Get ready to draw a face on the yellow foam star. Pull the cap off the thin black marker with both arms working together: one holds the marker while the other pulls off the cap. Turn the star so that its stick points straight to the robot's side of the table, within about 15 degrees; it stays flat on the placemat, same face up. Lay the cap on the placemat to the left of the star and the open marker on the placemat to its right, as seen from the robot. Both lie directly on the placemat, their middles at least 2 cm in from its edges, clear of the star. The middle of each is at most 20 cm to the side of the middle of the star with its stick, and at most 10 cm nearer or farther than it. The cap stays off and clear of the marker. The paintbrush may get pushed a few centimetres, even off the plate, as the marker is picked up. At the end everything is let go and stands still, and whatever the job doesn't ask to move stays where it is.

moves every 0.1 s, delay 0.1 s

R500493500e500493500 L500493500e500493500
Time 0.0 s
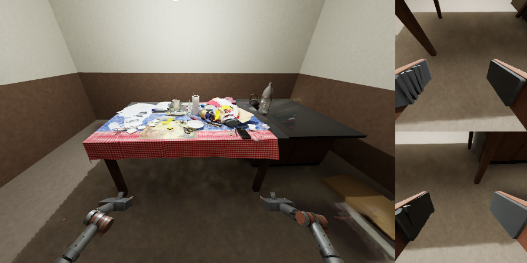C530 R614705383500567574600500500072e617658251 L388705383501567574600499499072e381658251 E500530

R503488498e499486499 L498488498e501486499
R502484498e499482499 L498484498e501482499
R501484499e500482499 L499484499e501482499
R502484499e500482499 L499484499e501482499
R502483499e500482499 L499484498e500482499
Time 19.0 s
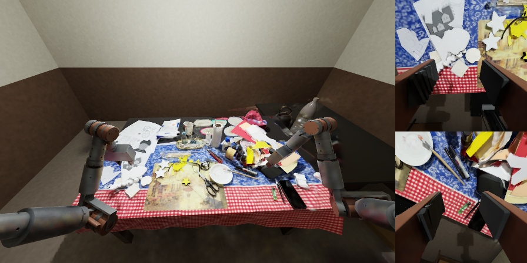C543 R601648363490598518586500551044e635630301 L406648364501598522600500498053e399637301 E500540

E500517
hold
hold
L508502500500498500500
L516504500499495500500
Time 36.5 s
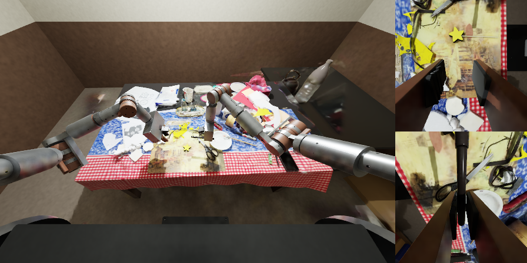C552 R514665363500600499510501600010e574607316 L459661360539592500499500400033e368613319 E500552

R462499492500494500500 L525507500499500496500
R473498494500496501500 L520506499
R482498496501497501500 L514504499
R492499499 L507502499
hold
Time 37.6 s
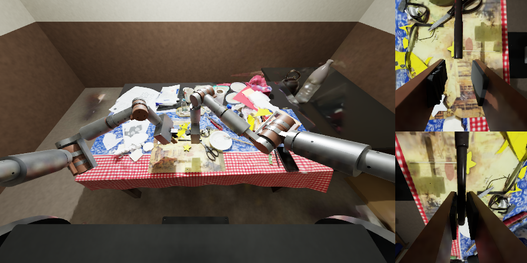C552 R499665360500600500501500600010e560600313 L472665360542591499499499400029e377616319 E500552

L516504500
L512503500501500501500
L506501500501500501495
L502500500500501500495
L500500500500500500490
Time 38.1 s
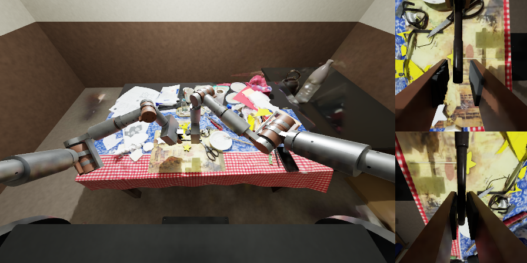C552 R499665360500600500501500600010e560600313 L478666360541591500499500400024e383616320 E500552

L500499500500500500490
L500500500500500500491
L500500500500500500492
L500500500500500500494
L500500500500500500495
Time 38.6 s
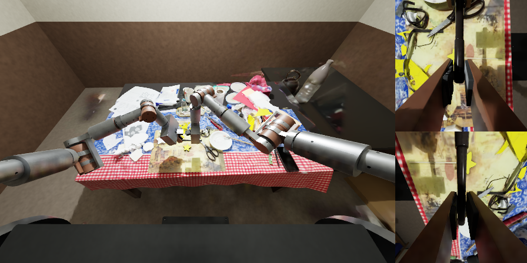C552 R499665360500600500501500600010e560600313 L478666360541591500499500400013e383616320 E500552

L500499500500500500495
L500499500500500500505
hold
hold
hold
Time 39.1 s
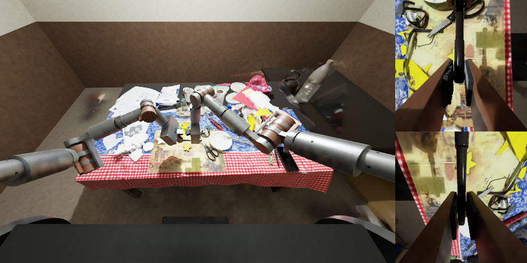C552 R499665360500600500501500600010e560600313 L478666360541591500499500400013e383616320 E500552

R501500500 L497500500
R502500500 L494500500
R504500499 L491500500
R507500500 L490500500
R508500500 L484500500
R508500500e510501505 L478500500
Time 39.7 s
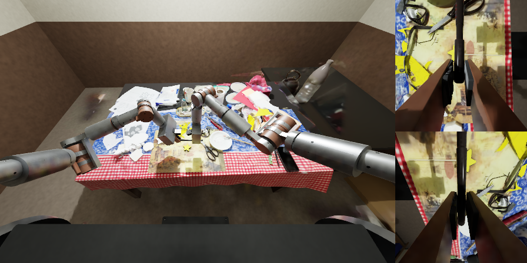C552 R500665360500600500501500600010e562601314 L474666360541591500499500400013e380616320 E500552

R505500500e507498505 L480501500
R503500501 L486500500
L493500500
L498500500
hold
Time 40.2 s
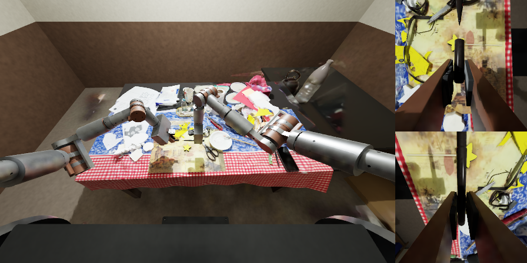C552 R502665360500600500501500600010e565602315 L467666360541591500499500400013e373616318 E500552

hold
R500502498500505499500 L497505497
R500504496500510499500 L495511494
R501508492499519500500 L493515492
R501511489500527500500 L492517490
R501514486500531500500 L492518490
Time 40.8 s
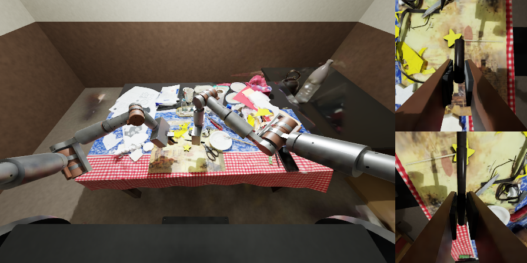C552 R503668357501600500529499596010e565606312 L464672357541591500499500400013e371619315 E500552

R501515484500534500500 L492518490
R502516484499535500500 L493518491
R501516483499535500500e504517488 L494520491
R501516483500535500500e504516488 L495523494
R502515485500534500500 L496525496
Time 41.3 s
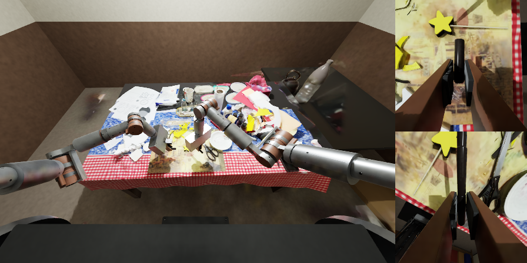C552 R503675350501600500579500561010e565614306 L461681353541591500499500400013e367623310 E500552

R501514487500531500500 L498522497
R500513490500527500500 L500518498
R500515491500518500500 L500513499
R501517492499510500500 L500509500
R501520495499504500500e506503500 L500507500
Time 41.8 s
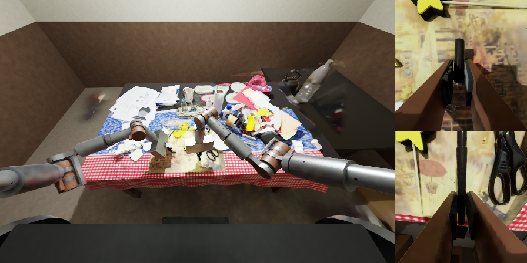C552 R504683345501600500599499516010e565621299 L460691353541591500499500400013e367626307 E500552

R500521498e507501503 L500506500
R502516500 L500504500
R501510499
R500508499
R500508500
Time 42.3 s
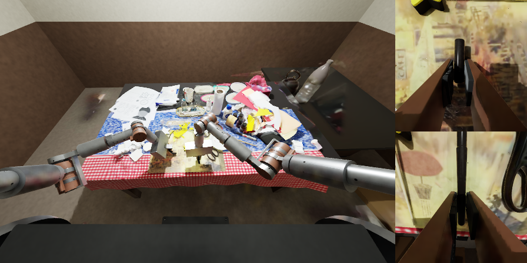C552 R503691344500600500599500516010e566622299 L460692353541591500499500400013e368626307 E500552

R500505500e504498504
Re504498504
hold
hold
hold
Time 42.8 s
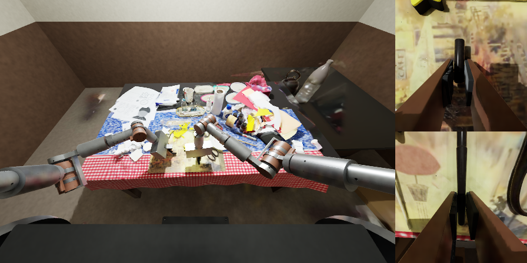C552 R503692344500600499599500516010e567621300 L460692353541591500499500400013e368626307 E500552

R500500500500500500514 L500500500500500500514
R500499500500500500511 L500500500500500500511
hold
hold
hold
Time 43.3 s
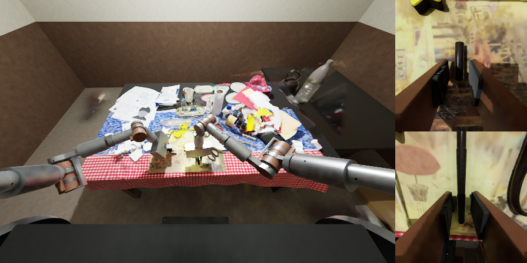C552 R503692344500600499599500516021e567621300 L460692353541591500499500400024e367626307 E500552

hold
R500492499 L500491499
R500484500 L500483500
R506470499 L495468499
R513458498 L490455498
R530462495501501500509 L477455496500500500511
R546468491501501500509 L467459492500500500511
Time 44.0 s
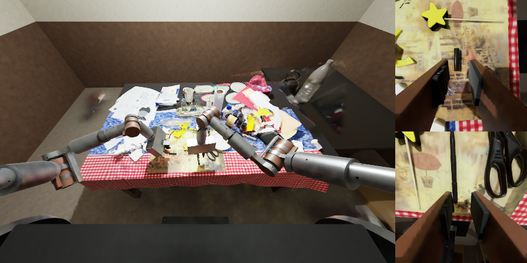C552 R508678342501600499599499516024e571622302 L457678350541591499498500400028e363622309 E500552

R550475489500500500510e545514505 L468467493501500500510
R547477490500500500507e541510505 L474474494501500500506
R540480493501500500506 L482483495
R532484494 L488488498
R522489495 L494494499
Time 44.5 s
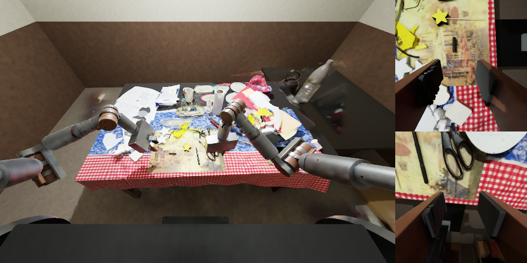C552 R531665337501600500599499516040e590628303 L444663347541591500498501400041e350615309 E500552

R514493498 L498498500
R507497499
hold
hold
hold
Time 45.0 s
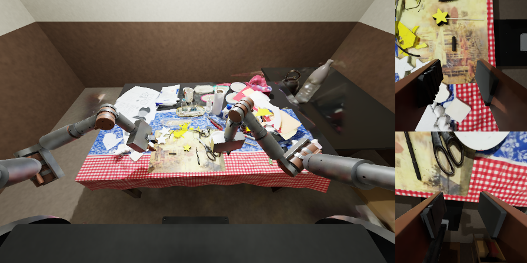C552 R536663336501600500599499516041e594628304 L443663347541591500498501400041e349614309 E500552

hold
hold
hold
hold
hold
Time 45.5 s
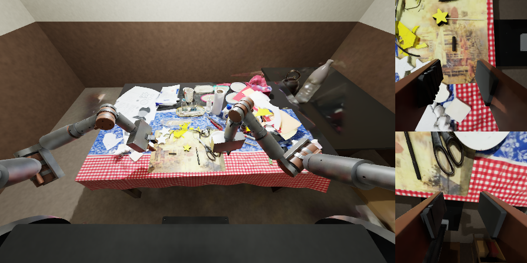C552 R536663336501600500599499516041e594628304 L443663347541591500498501400041e349614308 E500552

hold
hold
hold
hold
hold
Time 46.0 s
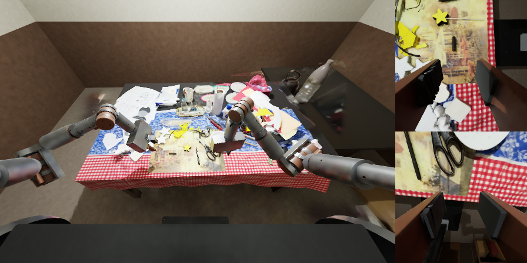C552 R536663336501600500599499516041e594628304 L443663347541591500498501400041e349614309 E500552

done
